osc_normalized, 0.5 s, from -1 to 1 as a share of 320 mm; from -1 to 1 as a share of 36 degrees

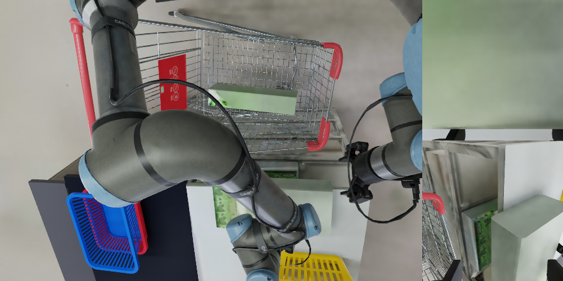R -568 -132 83, -62 36 -70, -75 0 67, 87. L -814 66 36, -27 -2 -96, 0 -100 2, 87. Camera -123 3 872, -38 25 -89, -10 -97 -23

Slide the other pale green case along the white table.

[0.008, 0.034, -0.072, -0.011, 0.079, 0.007, -1.00, 0.031, 0.000, 0.006, 0.000, 0.003, 0.013, -1.00]
